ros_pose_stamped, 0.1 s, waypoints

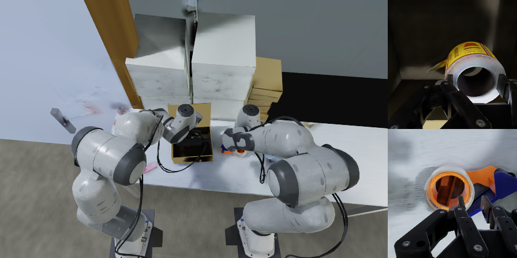R 400 -235 88, 0 0 -100, 21 98 0, 27. L 446 35 74, 10 0 -99, -5 100 0, 56. Camera -94 10 1211, 46 -1 -89, -1 -100 0
right_pose: {position: {x: 0.3996, y: -0.2349, z: 0.0878}, orientation: {x: -0.105, y: -0.994, z: -0.002, w: 0.001}}
right_gripper: {position: 0.0274}
left_pose: {position: {x: 0.4455, y: 0.0346, z: 0.0744}, orientation: {x: -0.023, y: 0.998, z: 0.001, w: 0.051}}
left_gripper: {position: 0.0558}

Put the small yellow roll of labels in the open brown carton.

right_pose: {position: {x: 0.3994, y: -0.2348, z: 0.0873}, orientation: {x: -0.105, y: -0.994, z: -0.002, w: -0.001}}
right_gripper: {position: 0.0272}
left_pose: {position: {x: 0.4519, y: 0.0336, z: 0.0593}, orientation: {x: -0.023, y: 0.998, z: 0.000, w: 0.051}}
left_gripper: {position: 0.0152}
